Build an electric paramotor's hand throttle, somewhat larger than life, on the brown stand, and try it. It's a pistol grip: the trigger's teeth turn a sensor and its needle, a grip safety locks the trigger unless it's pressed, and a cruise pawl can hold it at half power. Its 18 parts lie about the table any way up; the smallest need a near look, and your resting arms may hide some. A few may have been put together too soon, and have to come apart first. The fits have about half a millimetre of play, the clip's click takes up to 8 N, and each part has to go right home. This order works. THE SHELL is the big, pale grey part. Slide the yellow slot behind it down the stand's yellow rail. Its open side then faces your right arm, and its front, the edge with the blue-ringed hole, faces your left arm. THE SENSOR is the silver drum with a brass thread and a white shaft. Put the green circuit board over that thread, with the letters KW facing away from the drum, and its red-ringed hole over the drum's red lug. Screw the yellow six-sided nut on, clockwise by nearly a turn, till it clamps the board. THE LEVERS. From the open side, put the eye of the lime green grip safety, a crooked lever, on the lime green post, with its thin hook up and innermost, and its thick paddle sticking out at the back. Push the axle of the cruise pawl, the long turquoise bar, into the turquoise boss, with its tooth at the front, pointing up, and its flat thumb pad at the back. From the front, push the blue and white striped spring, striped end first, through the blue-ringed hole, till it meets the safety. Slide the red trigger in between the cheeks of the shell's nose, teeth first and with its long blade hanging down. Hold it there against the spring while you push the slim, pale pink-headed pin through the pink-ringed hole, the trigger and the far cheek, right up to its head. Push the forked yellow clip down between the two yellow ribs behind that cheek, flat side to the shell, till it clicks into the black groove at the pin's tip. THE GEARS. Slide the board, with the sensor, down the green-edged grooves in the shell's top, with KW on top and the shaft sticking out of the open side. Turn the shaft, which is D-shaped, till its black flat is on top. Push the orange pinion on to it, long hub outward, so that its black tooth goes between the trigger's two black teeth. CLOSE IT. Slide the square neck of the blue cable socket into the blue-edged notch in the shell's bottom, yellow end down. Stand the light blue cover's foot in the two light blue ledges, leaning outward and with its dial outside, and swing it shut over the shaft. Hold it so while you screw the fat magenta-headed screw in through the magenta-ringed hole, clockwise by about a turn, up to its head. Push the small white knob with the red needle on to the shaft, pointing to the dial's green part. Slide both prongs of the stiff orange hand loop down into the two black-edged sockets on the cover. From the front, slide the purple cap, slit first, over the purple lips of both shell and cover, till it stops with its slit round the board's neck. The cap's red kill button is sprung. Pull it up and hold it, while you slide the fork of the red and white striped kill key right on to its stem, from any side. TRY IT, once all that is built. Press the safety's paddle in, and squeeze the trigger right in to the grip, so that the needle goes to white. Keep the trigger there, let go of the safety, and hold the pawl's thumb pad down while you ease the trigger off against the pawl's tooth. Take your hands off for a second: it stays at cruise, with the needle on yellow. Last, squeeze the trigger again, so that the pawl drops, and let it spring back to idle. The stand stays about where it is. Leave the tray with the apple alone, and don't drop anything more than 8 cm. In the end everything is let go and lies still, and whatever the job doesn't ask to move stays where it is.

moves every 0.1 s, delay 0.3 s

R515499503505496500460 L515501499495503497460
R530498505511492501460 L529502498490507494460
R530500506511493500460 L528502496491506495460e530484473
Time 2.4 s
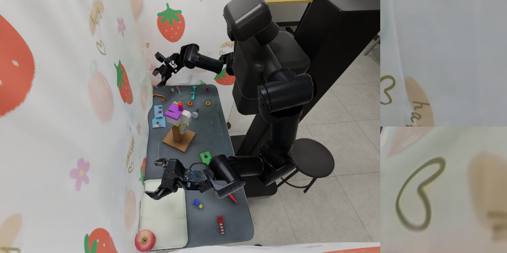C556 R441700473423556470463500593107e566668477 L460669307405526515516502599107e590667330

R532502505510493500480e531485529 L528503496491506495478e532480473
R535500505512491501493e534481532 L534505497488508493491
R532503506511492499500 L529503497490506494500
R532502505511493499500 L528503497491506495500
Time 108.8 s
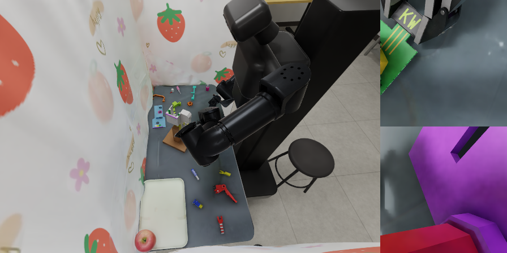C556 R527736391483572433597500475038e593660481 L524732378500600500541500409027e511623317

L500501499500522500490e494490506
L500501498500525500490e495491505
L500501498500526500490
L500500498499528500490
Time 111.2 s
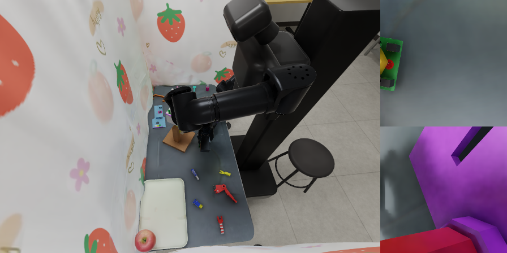C556 R526736392482572433597501475038e593660480 L524732379500600500401500513027e501610338

L501501497499516499490
L500500497499513500490e501502497
L500500496499509500490e502507490
L500500500500500500490
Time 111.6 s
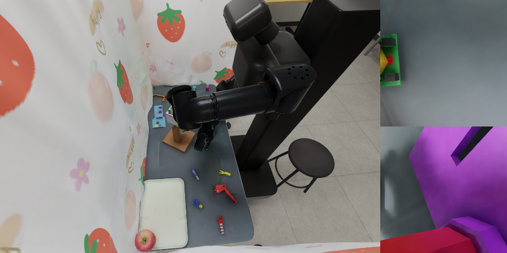C556 R526736392482572433597501475038e593660480 L524732379500600500408500538027e501610339

L500500500500500500490
hold
hold
hold
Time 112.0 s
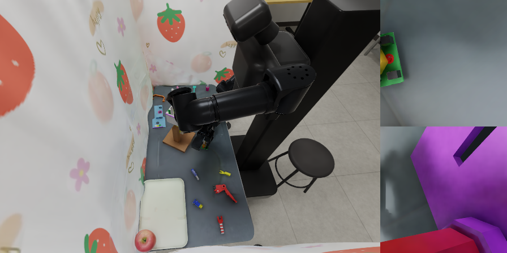C556 R526736391482572433597501475038e593660480 L524732379500600500412500547027e501611338

L499500499500504500490
L499500500500509500490
L499500499499513500490
L500500500500500500490
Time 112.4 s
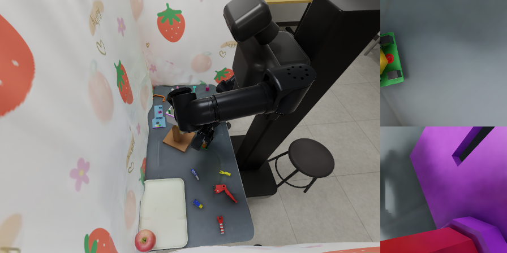C556 R526736391482572433597501475038e593660480 L524732379500600500413500549027e501611339

L500500500500500500490
hold
hold
hold
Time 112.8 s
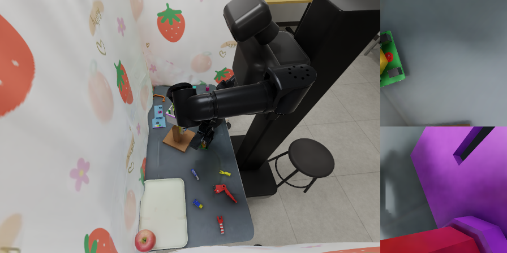C556 R526736391482572433597501475038e593660480 L524732379501600500417501556027e501609341

hold
L499500500500500500522
L499500500500500500522
L500500500500500500519
L500500501500500500506
